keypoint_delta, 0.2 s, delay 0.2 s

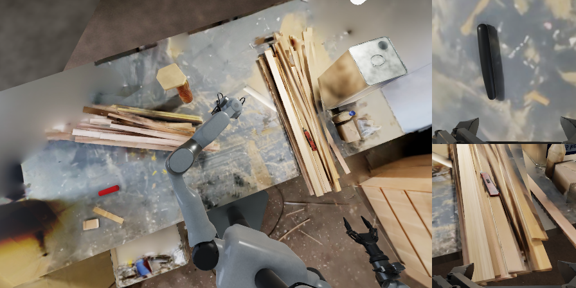R 690 951 -208, -6 59 80, 100 0 7, 89. L 12 1047 420, -18 91 38, -56 22 -80, 89. Camera 1185, 0 98 18, 100 0 0

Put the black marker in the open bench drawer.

L551494514468483524491494508
